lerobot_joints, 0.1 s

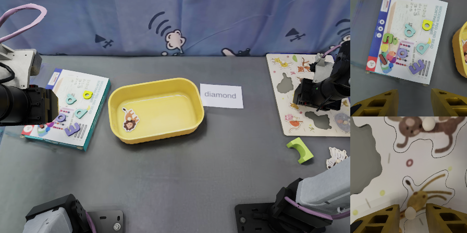R joints -28 98 50 -24 -4 -11, 308 -378 19, 32 -9 -94, -28 -96 0, 25. L joints 17 58 57 -66 7 15, 216 276 187, 42 0 -91, 1 -100 1, 32. Camera -25 33 625, 44 -5 -90, -5 -100 3
{"right_j1.pos": -27.6, "right_j2.pos": 97.8, "right_j3.pos": 50.2, "right_j4.pos": -23.5, "right_j5.pos": -3.7, "right_j6.pos": -11.0, "right_grip.pos": 27, "left_j1.pos": 17.4, "left_j2.pos": 57.8, "left_j3.pos": 57.3, "left_j4.pos": -65.8, "left_j5.pos": 7.2, "left_j6.pos": 15.2, "left_grip.pos": 34}

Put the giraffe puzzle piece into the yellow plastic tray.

{"right_j1.pos": -27.7, "right_j2.pos": 97.9, "right_j3.pos": 50.2, "right_j4.pos": -23.8, "right_j5.pos": -4.0, "right_j6.pos": -11.0, "right_grip.pos": 23, "left_j1.pos": 17.4, "left_j2.pos": 57.8, "left_j3.pos": 57.3, "left_j4.pos": -65.8, "left_j5.pos": 7.2, "left_j6.pos": 15.2, "left_grip.pos": 35}
